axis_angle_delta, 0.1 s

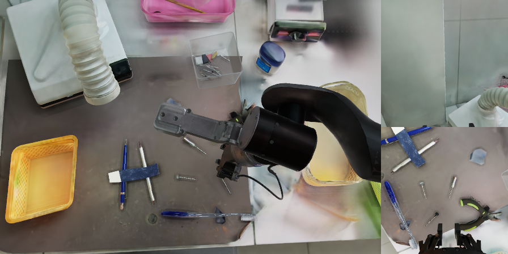R 307 -124 98, 13 12 -98, 93 -37 8, 21. L 464 340 239, 93 -24 -29, -25 -97 0, 71. Camera 156 -12 856, 26 -7 -96, -5 -100 6

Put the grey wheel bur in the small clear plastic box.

right position: -1.3 1.9 -1.4; rotation: -0.53 0.47 0.70 6.2; gripper: 2.1
